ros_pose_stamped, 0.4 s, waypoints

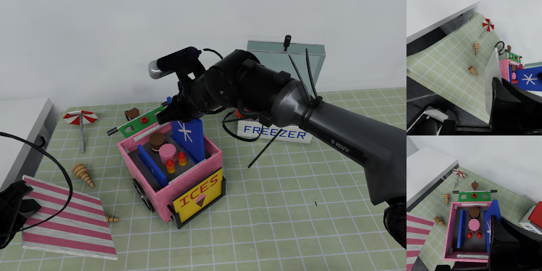R 422 74 226, 50 46 -74, 62 -78 -7, 8. L 206 305 225, 69 -3 -72, 51 -68 53, 5. Camera 17 9 606, 66 3 -75, 0 -100 -5
right_pose: {position: {x: 0.4217, y: 0.0741, z: 0.2259}, orientation: {x: -0.885, y: -0.292, z: -0.331, w: 0.151}}
right_gripper: {position: 0.0080}
left_pose: {position: {x: 0.2056, y: 0.3046, z: 0.2253}, orientation: {x: 0.852, y: 0.366, z: 0.336, w: 0.165}}
left_gripper: {position: 0.0049}

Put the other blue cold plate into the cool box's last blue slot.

right_pose: {position: {x: 0.4290, y: 0.0729, z: 0.2206}, orientation: {x: -0.884, y: -0.283, z: -0.341, w: 0.151}}
right_gripper: {position: 0.0000}
left_pose: {position: {x: 0.2056, y: 0.3046, z: 0.2254}, orientation: {x: 0.852, y: 0.366, z: 0.337, w: 0.165}}
left_gripper: {position: 0.0000}
